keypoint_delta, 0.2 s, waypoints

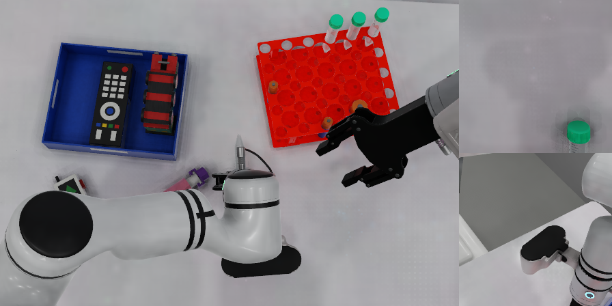R 132 675 177, -64 75 -19, -64 -38 67, 43. L 19 903 212, -1 94 33, -100 0 -4, 31. Camera 932, 0 96 27, 100 0 0

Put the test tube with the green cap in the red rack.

R500500498501502500497497506 L500513503504500500495500498
